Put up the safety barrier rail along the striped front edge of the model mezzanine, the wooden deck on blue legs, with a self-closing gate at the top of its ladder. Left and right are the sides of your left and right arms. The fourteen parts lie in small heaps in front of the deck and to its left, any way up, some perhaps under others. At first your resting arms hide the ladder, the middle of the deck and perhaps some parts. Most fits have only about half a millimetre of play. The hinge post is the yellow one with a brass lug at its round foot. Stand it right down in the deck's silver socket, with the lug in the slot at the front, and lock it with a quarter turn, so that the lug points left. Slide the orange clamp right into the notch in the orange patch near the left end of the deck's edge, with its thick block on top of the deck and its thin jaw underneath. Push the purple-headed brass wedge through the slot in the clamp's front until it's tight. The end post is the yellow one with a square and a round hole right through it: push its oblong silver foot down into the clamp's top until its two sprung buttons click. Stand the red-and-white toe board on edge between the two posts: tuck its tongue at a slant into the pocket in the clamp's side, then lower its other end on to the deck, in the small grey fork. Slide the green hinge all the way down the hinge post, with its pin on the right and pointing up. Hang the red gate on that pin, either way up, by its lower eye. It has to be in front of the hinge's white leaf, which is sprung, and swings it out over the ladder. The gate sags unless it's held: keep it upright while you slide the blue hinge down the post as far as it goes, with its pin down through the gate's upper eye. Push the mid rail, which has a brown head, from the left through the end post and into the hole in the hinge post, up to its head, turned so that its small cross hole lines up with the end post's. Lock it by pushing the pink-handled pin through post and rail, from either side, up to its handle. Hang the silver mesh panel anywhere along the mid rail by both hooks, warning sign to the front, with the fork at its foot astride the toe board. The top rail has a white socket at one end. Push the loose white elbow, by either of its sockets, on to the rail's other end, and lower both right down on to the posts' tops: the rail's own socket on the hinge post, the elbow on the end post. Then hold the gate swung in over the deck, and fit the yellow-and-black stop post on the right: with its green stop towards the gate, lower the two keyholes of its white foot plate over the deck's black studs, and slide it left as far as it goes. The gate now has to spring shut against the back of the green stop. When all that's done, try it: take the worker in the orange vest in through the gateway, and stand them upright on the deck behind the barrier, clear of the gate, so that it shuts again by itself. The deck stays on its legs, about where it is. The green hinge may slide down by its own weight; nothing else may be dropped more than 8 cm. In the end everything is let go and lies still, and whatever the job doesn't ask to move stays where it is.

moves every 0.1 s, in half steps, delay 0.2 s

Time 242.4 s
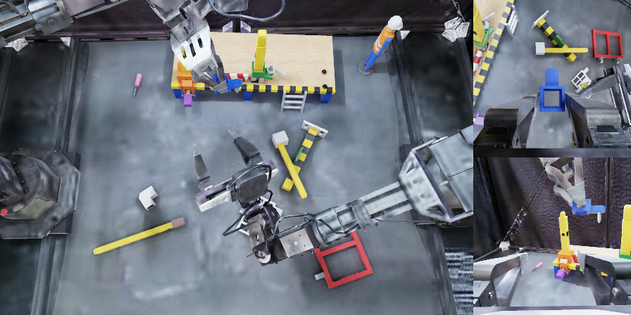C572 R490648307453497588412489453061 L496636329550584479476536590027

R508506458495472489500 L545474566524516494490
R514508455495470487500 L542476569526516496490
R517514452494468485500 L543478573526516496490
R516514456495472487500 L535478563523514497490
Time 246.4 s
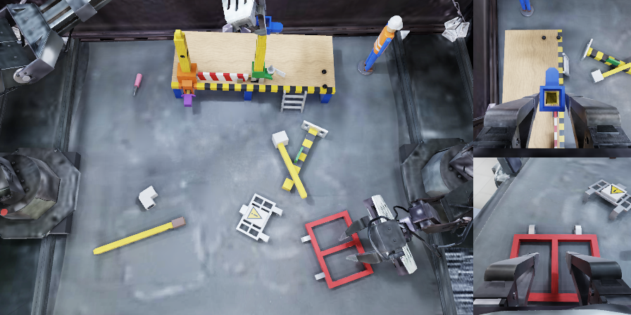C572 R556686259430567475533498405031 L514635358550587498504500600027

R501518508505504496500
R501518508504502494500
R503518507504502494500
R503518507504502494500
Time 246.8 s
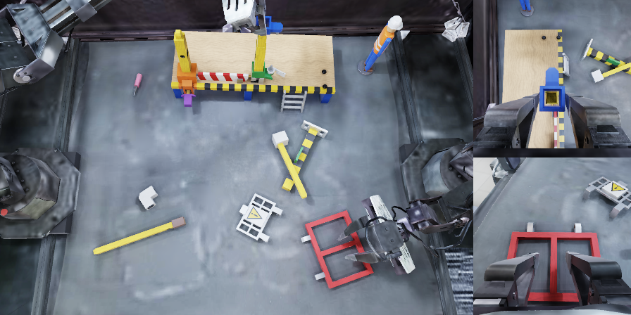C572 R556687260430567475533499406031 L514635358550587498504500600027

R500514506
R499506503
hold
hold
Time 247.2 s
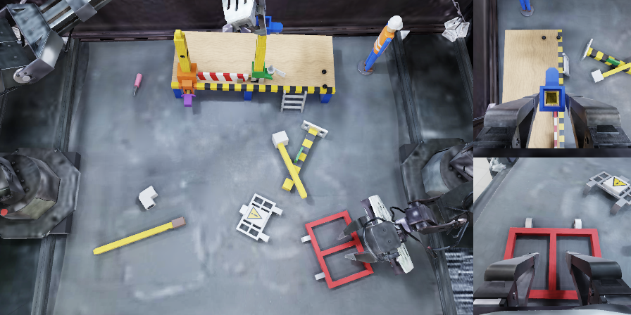C572 R557689260432569476533500405031 L514635358550587498504500600027

hold
hold
R496504500
R491508499
R487508499
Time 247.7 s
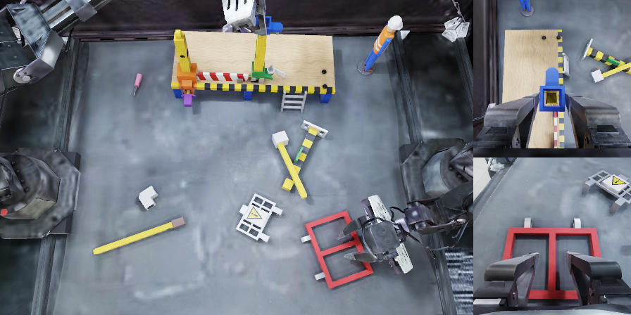C572 R556689260432570477532500405031 L514635358550587498504500600027

R487508499498502501500
R488508496
R487510495
R489510494
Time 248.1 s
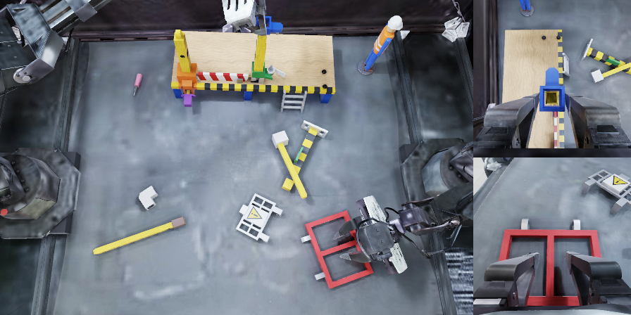C572 R554691260432569477532500405031 L514635358550587498504500600027

R492506497
R492506497
R490508496
R488510496
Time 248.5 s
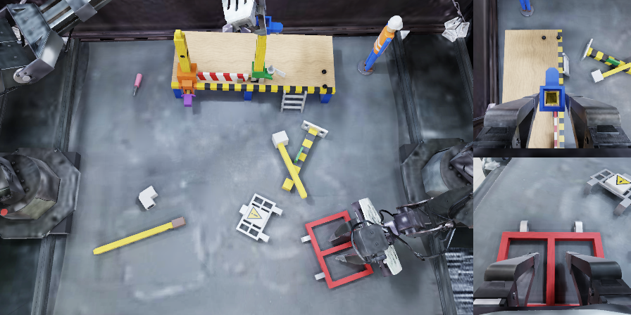C572 R553693260432569477532500405031 L514635358550587498504500600027

R490506498
R495502498
hold
hold
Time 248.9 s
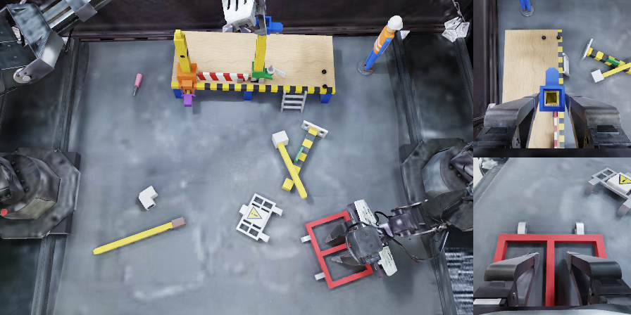C572 R551694259432569477532500405031 L514635358550587498504500600027

hold
hold
R500498500500500500469
R500498500500500500469
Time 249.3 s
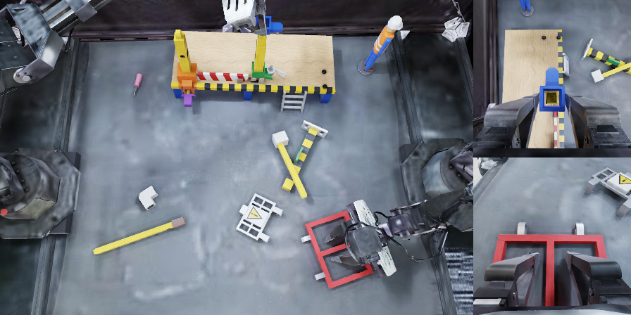C572 R551695259432569477531500405031 L514635358550587498504500600027

R500500500500500500482
R502500499500500500492
R500500500500500500492
R500500500500500500492
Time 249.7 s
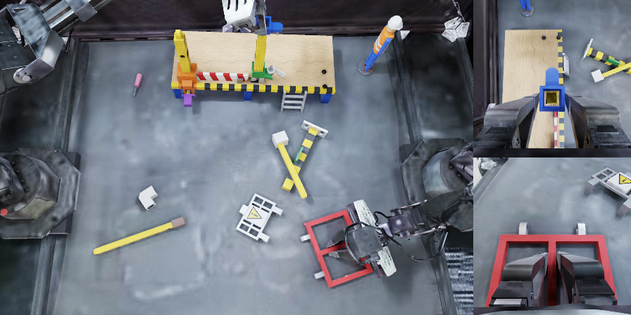C572 R551695259432569477531500405009 L514635358550587498504500600027

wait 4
R499476498499500503492
R497454499
R496440500
R497440497
R474444511505508507492
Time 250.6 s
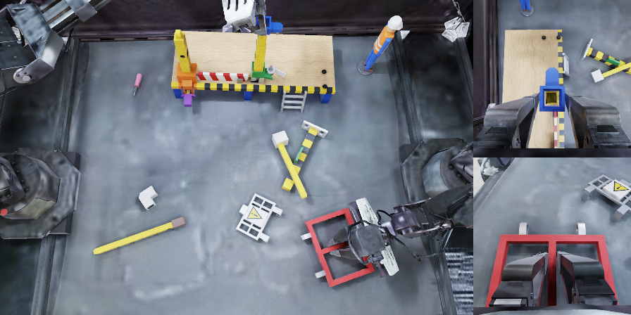C572 R550690259431569478532501405009 L514635358550587498504500600027

R452450526512512512492
R438458539515516515492
R429462549518520518492
R435470547518518516492
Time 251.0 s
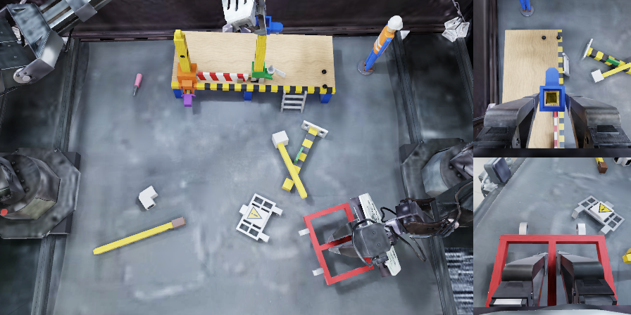C572 R546681262427566483530508405009 L514635358550587498504500600027

R439474551521518515492
R441474557526518515492
R447476550523516514492
R449476554522518512492
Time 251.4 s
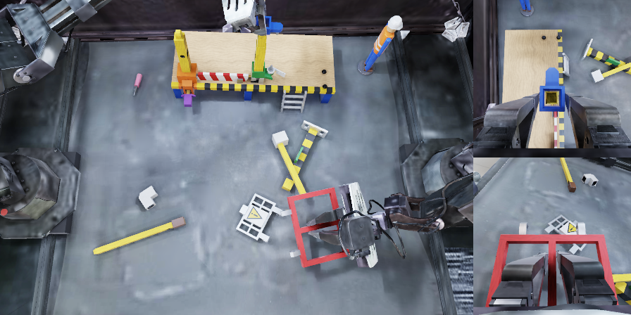C572 R535676270420560499519523404009 L514635358550587498504500600027

R449476560526518511492
R456476555522518510492
R460476560523520508492
R460474564527520508492
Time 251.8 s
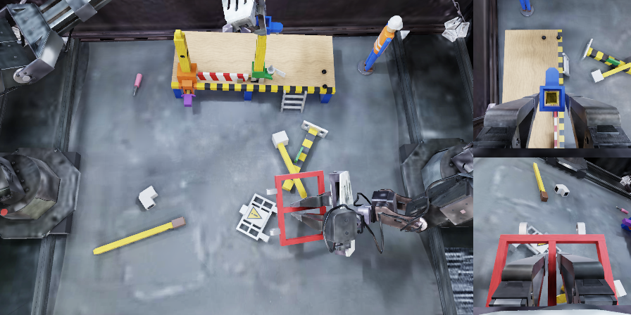C572 R527672280416553515507538408009 L514635358550587498504500600027

R467478555522518506492
R470478562524520505492
R469474567528522504492
R476480558523518503492
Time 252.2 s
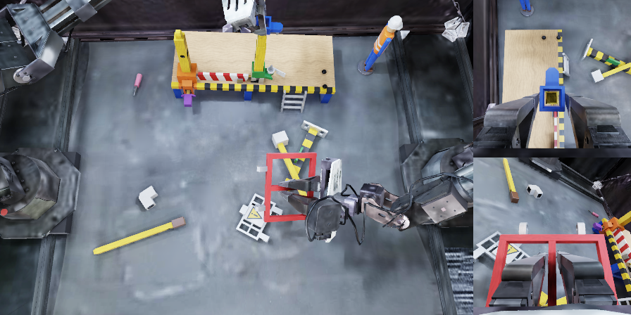C572 R521668290417546531496552415009 L514635358550587498504500600027

R480478560522520502492
R479476569528522499492
R484480554522518502492
R488478559522520500492
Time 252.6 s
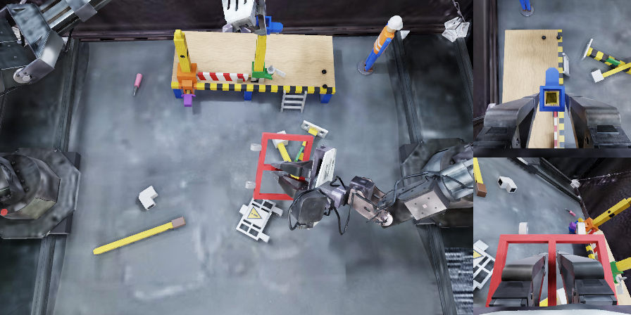C572 R518665300421539547487565425009 L514635358550587498504500600027

R489476567527524497492
R492472579533530495492
R497472586532532493492
R503472581531532491492
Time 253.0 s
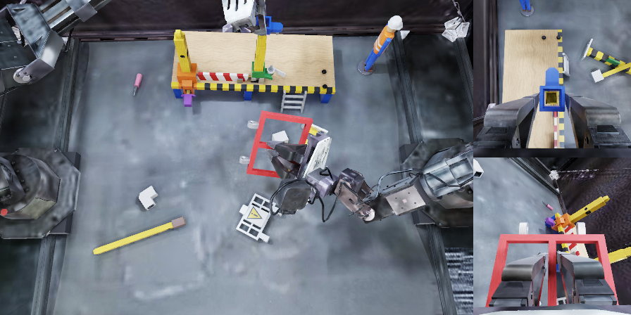C572 R516661311429532563480576439009 L514635358550587498504500600027

R506472578530532490492
R511474573530532488492
R515476572527534487492
R520476570526534485492
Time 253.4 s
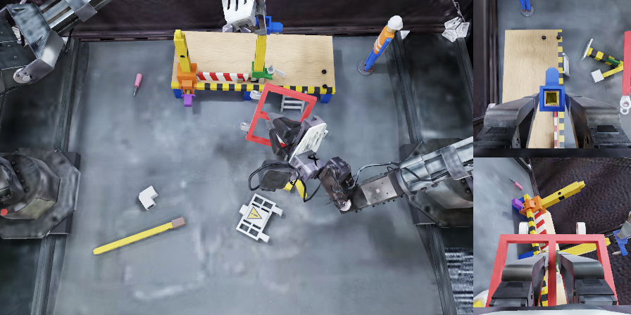C572 R517657324445522580477588459009 L514635358550587498504500600027

R523476566524534486492
R526478563524534484492
R526476558523534482492
R531478554520534481492
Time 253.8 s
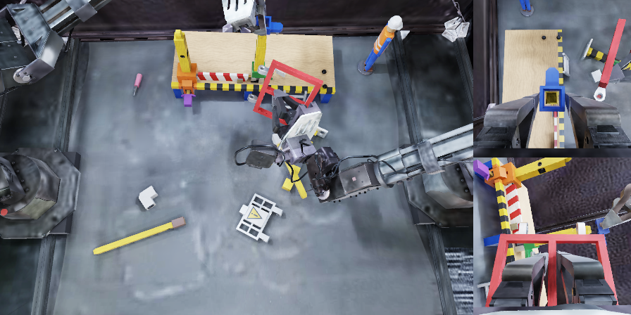C572 R521654336464514592481596478009 L514635358550587498504500600027

R531480548518532482492
R521484535512524488492
R516486528511520489492
R515488526510518492492
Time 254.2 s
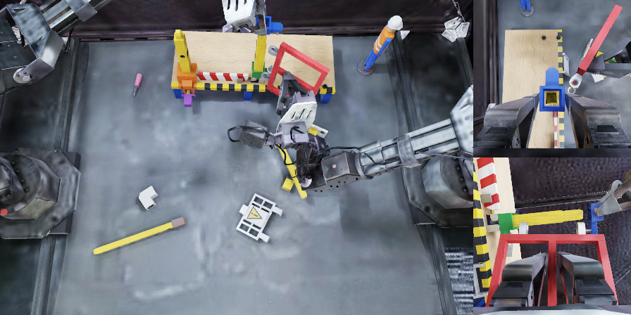C572 R526652344484506598491599493009 L514635358550587498504500600027

R514488524510516492492
R510490520507514495492
R502492516506508498492
R495496515
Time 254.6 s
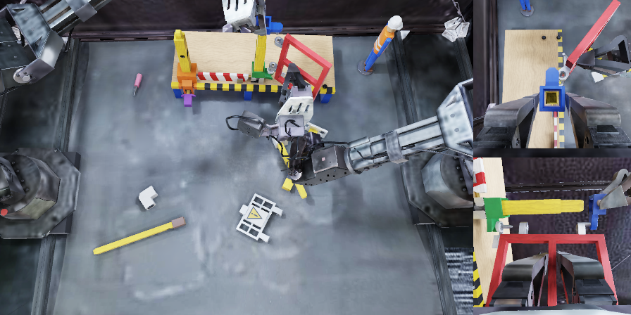C572 R529651348494501600498600499009 L514635358550587498504500600027

R492496516503502501492
R488496518
R490496517503502501492 L503500497
R492494512 L505500496
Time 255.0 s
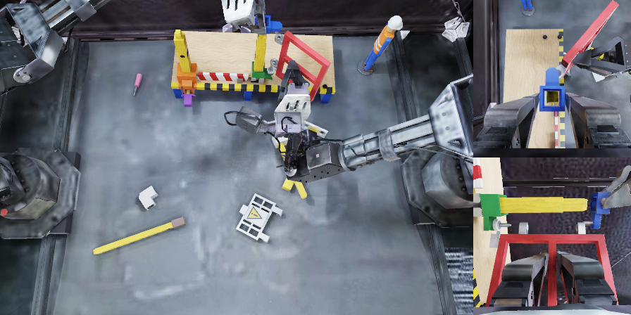C572 R529651350497500600500600500009 L514635359550587498504500600027

R495492509 L505498491
R496492506 L505498491
R495490504
R497492503
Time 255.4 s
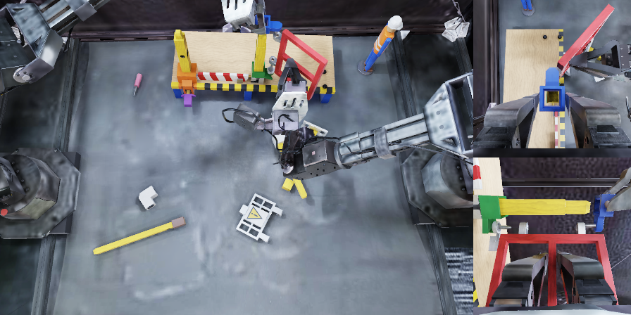C572 R528652352498500600500600500009 L514635359550587498504500600027

R498496501
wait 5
R500504500
R502510499
R502512499498502501492
R503518497
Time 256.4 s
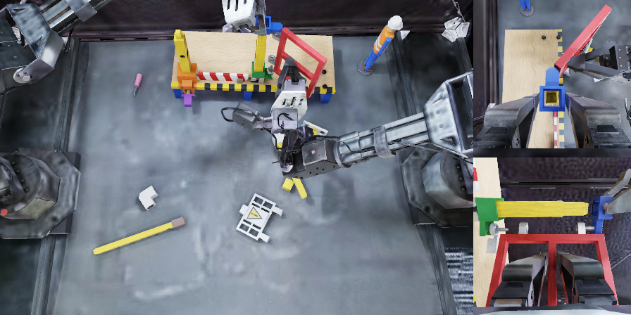C572 R527651352498499600500600501009 L514635358550587498504500600027

R503524497
R503524497
R503518497
R503512497
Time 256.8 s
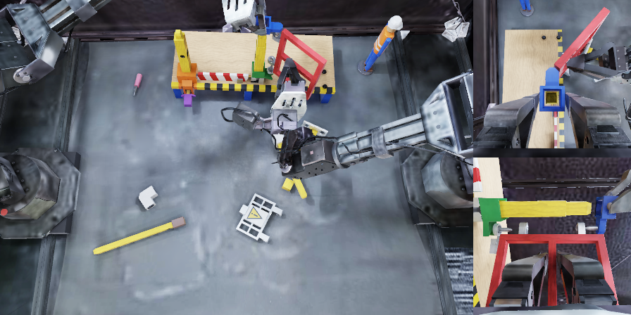C572 R527653352498499600499600501009 L514635358550587498504500600027

R503510497
R503510497
R503510497
R503508497
R501506497
